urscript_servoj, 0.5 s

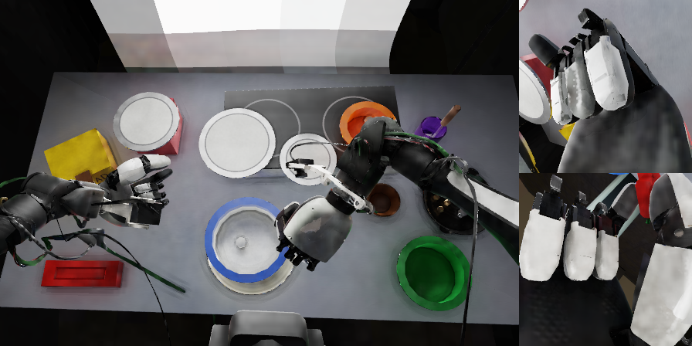R joints -15 -73 75 63 -93 160, 309 -58 148, -16 -14 -98, 82 -58 -5, 14, tips 44 92 65, 46 51 70, 26 75 5, 39 74 -10, 51 73 -28. L joints 34 -41 61 -20 39 -74, 440 212 144, 81 -56 -16, -13 9 -99, 24, tips 19 -97 76, 19 -46 77, 18 -73 13, 35 -73 3, 51 -72 -7. Camera 150 -8 870, 36 4 -93, 2 -100 -4
servoj([-0.2662, -1.2820, 1.3014, 1.1017, -1.6145, 2.7870]) # right
rq_move(219) # right
set_thumb([0.044, 0.092, 0.065]) # right
set_index([0.046, 0.051, 0.070]) # right
set_middle([0.026, 0.075, 0.005]) # right
set_ring([0.039, 0.074, -0.010]) # right
set_little([0.051, 0.073, -0.028]) # right
servoj([0.5937, -0.7200, 1.0573, -0.3573, 0.6861, -1.2858]) # left
rq_move(191) # left
set_thumb([0.019, -0.097, 0.076]) # left
set_index([0.019, -0.046, 0.077]) # left
set_middle([0.018, -0.073, 0.013]) # left
set_ring([0.035, -0.073, 0.003]) # left
set_little([0.051, -0.072, -0.007]) # left

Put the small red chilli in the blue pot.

servoj([-0.2587, -1.5588, 1.4406, 1.0458, -1.5701, 2.8097]) # right
rq_move(238) # right
rq_move(179) # left
set_thumb([0.019, -0.096, 0.076]) # left
set_index([0.019, -0.047, 0.077]) # left
